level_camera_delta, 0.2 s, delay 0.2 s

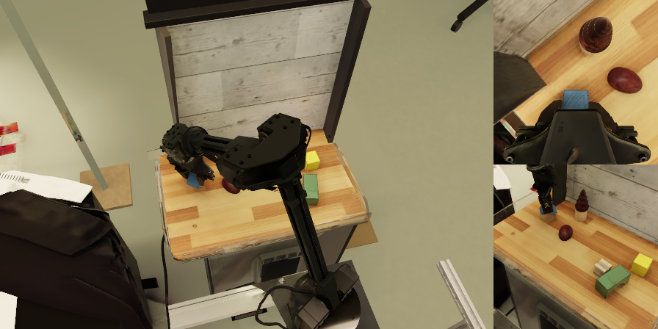R -106 705 453, 9 98 15, 91 -2 -42, 29. Camera 744, 0 83 56, 100 0 0

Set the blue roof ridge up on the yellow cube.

R499497501502499504492
